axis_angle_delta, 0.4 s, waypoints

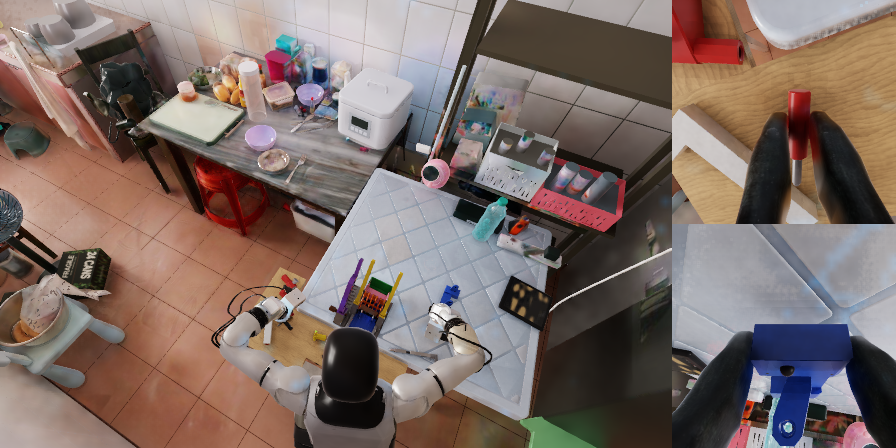R 322 -317 52, 37 -31 -88, 43 89 -13, 50. L 274 210 45, 21 -16 -97, -67 -75 -2, 12. Camera -139 36 1199, 57 3 -82, 8 -100 2

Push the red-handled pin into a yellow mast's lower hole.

right position: -4.0 5.3 -0.5; rotation: 0.35 -0.18 0.92 2.8; gripper: 0.8
left position: 0.0 -0.1 0.1; rotation: -0.97 -0.20 0.09 0.2; gripper: 0.0
